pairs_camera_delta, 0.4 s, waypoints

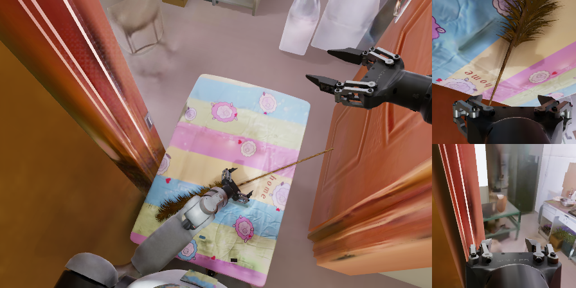R 179 -134 554, -69 -40 60, 65 -70 28, 63. L 113 138 1278, 56 -26 79, -57 -81 14, 102. Camera 1329, 0 -37 -93

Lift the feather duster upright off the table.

R: position x=+0 y=+0 z=+0 grip=-1 | L: position x=-18 y=+22 z=+61 rotation rx=-9.5 ry=+1.5 rz=+10.5
